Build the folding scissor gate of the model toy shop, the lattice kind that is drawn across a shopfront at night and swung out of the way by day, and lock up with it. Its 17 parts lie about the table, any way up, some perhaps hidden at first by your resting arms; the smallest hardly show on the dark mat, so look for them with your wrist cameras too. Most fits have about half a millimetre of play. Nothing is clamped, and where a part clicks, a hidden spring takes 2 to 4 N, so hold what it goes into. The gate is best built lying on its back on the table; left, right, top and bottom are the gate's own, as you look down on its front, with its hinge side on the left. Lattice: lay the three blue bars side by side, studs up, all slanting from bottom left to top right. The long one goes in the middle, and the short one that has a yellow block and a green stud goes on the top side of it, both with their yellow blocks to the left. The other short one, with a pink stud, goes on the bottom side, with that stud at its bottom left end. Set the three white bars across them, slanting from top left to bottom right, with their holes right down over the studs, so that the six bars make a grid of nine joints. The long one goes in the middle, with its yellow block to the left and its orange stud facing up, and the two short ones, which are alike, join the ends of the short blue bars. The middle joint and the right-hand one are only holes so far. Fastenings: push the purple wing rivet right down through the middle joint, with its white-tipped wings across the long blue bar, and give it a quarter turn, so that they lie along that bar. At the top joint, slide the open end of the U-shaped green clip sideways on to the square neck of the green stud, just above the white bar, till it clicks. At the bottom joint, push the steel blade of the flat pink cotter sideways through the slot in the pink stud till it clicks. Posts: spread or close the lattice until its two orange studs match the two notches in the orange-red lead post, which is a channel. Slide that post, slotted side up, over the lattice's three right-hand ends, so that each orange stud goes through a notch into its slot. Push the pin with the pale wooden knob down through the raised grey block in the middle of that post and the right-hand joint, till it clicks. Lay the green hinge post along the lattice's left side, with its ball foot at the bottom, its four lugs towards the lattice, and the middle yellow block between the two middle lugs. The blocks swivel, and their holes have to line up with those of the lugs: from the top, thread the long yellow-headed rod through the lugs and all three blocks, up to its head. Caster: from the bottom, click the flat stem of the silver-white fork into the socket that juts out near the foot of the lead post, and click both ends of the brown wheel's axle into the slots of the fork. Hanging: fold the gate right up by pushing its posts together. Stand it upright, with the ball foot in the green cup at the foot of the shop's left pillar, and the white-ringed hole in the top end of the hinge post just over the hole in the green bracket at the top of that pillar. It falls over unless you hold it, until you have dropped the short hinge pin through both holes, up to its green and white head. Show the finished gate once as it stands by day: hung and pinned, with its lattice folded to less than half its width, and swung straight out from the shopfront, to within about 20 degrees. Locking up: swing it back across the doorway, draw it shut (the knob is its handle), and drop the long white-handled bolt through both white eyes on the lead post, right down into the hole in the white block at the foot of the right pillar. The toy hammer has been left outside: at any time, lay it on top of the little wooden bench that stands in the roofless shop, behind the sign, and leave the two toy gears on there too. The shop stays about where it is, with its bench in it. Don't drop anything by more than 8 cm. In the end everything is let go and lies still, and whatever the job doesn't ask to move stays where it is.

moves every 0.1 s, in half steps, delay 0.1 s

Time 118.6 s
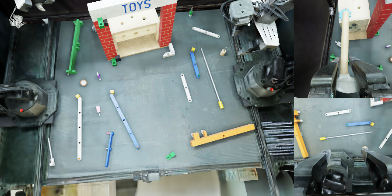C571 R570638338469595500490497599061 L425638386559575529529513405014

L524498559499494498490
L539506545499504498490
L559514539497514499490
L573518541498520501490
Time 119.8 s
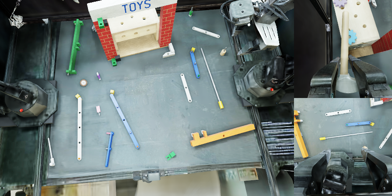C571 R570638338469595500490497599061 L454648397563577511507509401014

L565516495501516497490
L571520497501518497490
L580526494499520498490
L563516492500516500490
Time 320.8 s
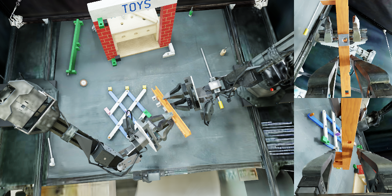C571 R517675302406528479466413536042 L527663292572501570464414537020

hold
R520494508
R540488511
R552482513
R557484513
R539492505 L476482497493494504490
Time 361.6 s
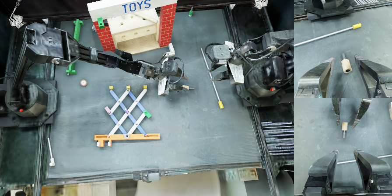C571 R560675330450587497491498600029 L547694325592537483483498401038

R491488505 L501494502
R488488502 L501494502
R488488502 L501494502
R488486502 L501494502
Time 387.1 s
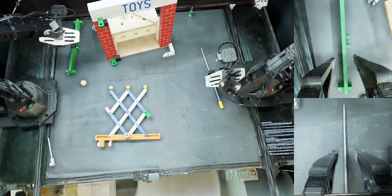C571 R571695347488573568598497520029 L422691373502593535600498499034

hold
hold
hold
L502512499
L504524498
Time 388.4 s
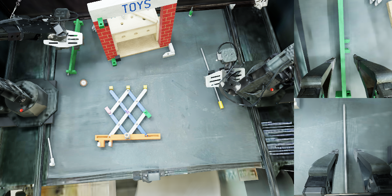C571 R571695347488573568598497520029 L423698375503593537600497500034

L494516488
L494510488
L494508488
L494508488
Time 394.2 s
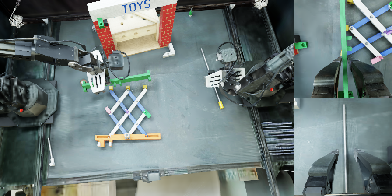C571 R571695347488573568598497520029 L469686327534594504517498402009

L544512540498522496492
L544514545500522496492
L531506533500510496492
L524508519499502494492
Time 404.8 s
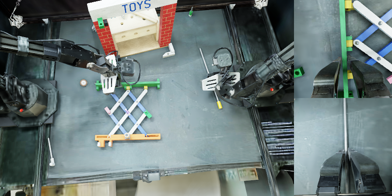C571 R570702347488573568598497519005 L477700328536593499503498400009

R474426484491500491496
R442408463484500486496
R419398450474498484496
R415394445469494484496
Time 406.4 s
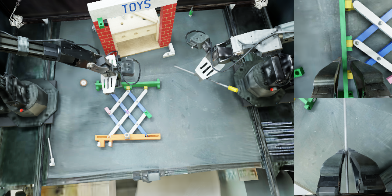C571 R551680332474596506569514571005 L477700328536593499503498400009

R489500492493466535496
R489502497498466535496
R489502497505466536496
R490504498508468537496
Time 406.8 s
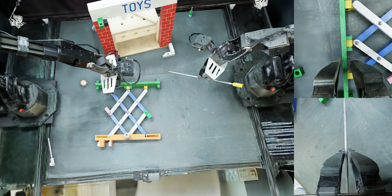C571 R551682331457590497547526584005 L477700328536593499503498400009

R489504497514470536496
R488504499518472534496
R489502497521470532496
R490502498524470528496
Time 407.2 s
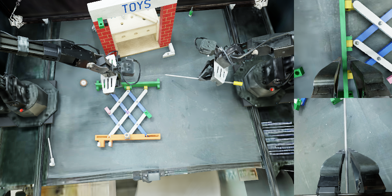C571 R551684331443582495524523594005 L477700328536593499503498400009

R490502498527474526496
R490502498529474525496
R491504496533472521496
R491504496534472518496
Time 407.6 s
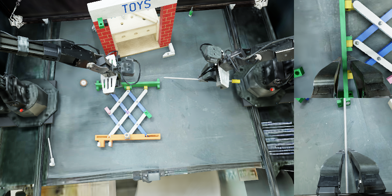C571 R551686331433574499507507600005 L477700328536593499503498400009

R492520493523480513496
R492534493511488508496
R493534495504494503496
R491528496502492504496
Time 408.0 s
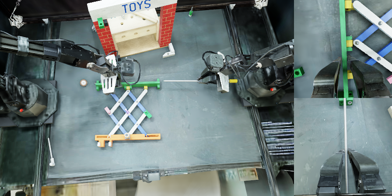C571 R551692331431572503502499600005 L477700328536593499503498400009

R490522494503490505496
R491518496503490505496
R491508496502494504496
R492506497
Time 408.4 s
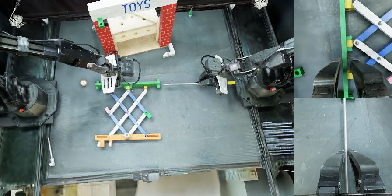C571 R551696331430572500498498600005 L477700328536593499503498400009

R490506498
R490510498
R490506498
R492504497
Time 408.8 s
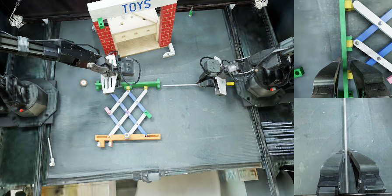C571 R551699330431572500498498600005 L477700328536593499503498400009

R492504497
R492500497
R492498497
R492494497
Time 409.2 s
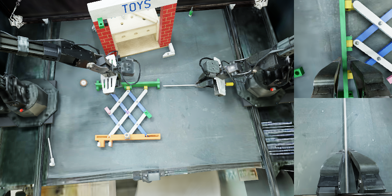C571 R551700331431572500498498600005 L477700328536593499503498400009

R492494497
R490492498
R490492498
R492494497
R493496499
R495496498
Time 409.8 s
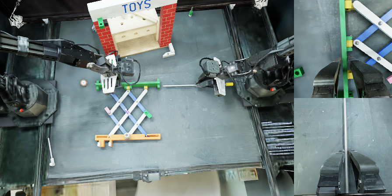C571 R550699330430571500498498600005 L477700328536593499503498400009

R495496498
R495498498
hold
hold
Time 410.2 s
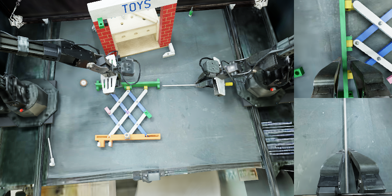C571 R550699330430571500498498600005 L477700328536593499503498400009

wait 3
R500506500
R496510500
R494514501
R494510501
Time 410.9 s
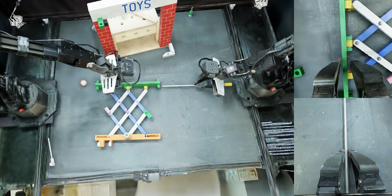C571 R549701330430571500497498600005 L477700328536593499503498400009

R498504501
hold
hold
hold
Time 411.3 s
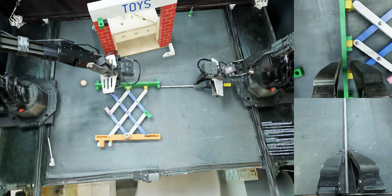C571 R549701330430571500498498600005 L477700328536593499503498400009

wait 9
R497502499
R492504497502498499496
R492504497
R494502497
R497500499
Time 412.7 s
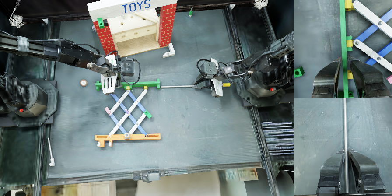C571 R548702330430571500497497600005 L477700328536593499503498400009

R496500500
R496500500
R496500500
hold
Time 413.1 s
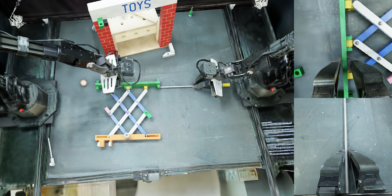C571 R548702330430571500497497600005 L477700328536593499503498400009

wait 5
R505498502
R509496504
R509498504
R509500504
R506504503
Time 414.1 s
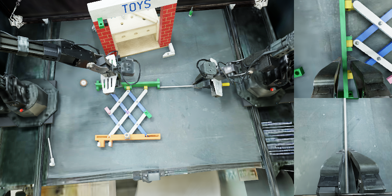C571 R548701330429570499496496600005 L477700328536593499503498400009

R501504502
R501504502
hold
hold
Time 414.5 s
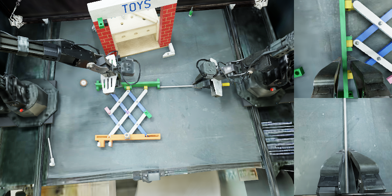C571 R548701330429571500496497600005 L477700328536593499503498400009

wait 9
R498500501
R497500499
R496500500
R495500498
R493500499
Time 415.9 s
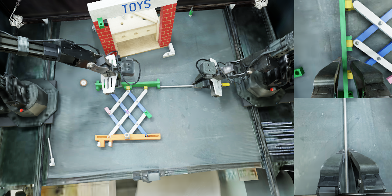C571 R547701331430571500497497600005 L477700328536593499503498400009

R493500499
R493498499
R495498498
R492500497
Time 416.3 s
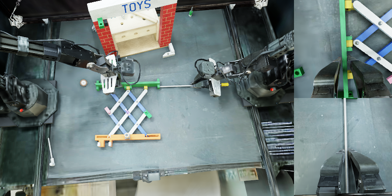C571 R546701331430571500497497600005 L477700328536593499503498400009

R487500498
R486500498
R484500499
R488498499
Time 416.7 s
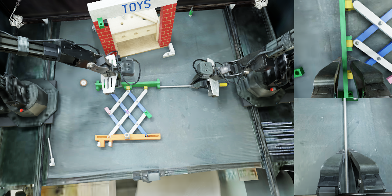C571 R544702330430571500497497600005 L477700328536593499503498400009

R496498500
hold
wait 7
R487500500
R479502502
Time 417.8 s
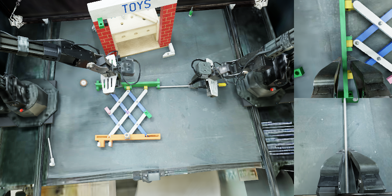C571 R543701330430571500497497600005 L477700328536593499503498400009

R482502500
R485504501
R483504502
R482504500
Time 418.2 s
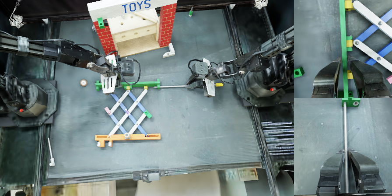C571 R540701330430571500496497600005 L477700328536593499504498400009

R483504502
R485504501
R485506501
R489506501
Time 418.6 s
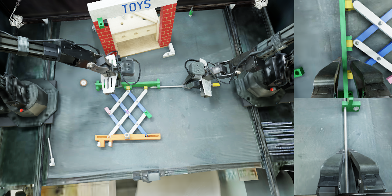C571 R537702330429571500496497600005 L477700328536593499504498400009

R494504501
R499504503
hold
R503504501
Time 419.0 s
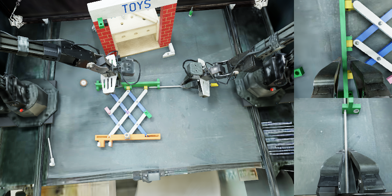C571 R536702330429571500496497600005 L477700328536593499504498400009

R503504501
R503504501
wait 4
R500504500
R497504499500498500496
R493506499
R493508499
R495508498
R497506499
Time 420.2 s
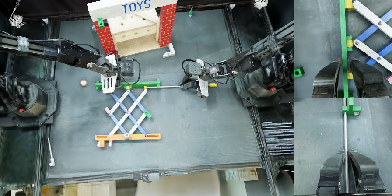C571 R534702330428570499496497600005 L477700328536593499504498400009

R497506499
R497506499
R497506499
R497506499
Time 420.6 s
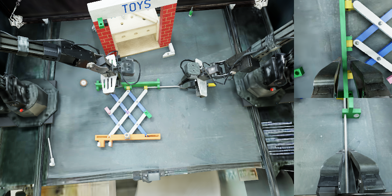C571 R533702330428570499496497600005 L477700328536593499504498400009

R495506498
R493506499
R492508497
R492506497
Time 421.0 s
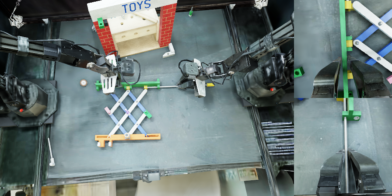C571 R531702330428570499496497600005 L477700328536593499504498400009

R497506499
R501506497
R504506498
R504506498
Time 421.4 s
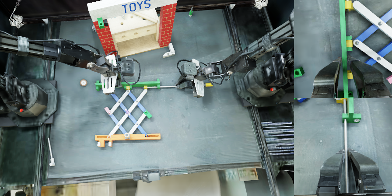C571 R530702330428570499496497600005 L477700328536593499504498400009

R504506498
R504506498
R503506501
R503506501
R504508500
R504508500
R504506500
R504506500
R504508500
R504508500
R504506500
R504506500
R504508500
R504508500
R504506500
R493504499
R481502499499502498496
R473502496
R471500497
R500500500
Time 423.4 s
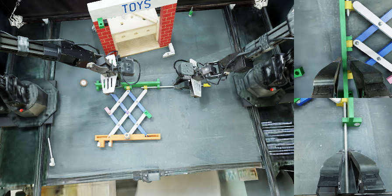C571 R527702330429570499496497600005 L477700328536593499504498400009

R500500500
R505500502
R505500502
R507502501
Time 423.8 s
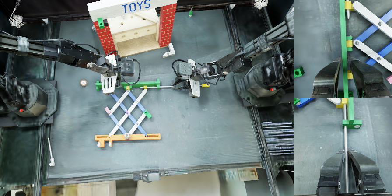C571 R526702330429570499497497600005 L477700328536593499504498400009

R505502502
R507502501
R505500502
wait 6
R496500500
R488500499
R484500499
R479498499
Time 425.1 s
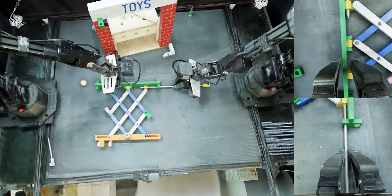C571 R527702330429571499496497600005 L477700328536593499504498400009

R477498499
R475498500
R474498498
R474498498
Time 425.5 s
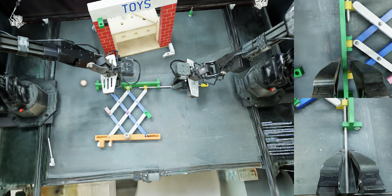C571 R525702330430571499496497600005 L477700328536593499504498400009

R473498500
R472498499
R474498498
R475496500
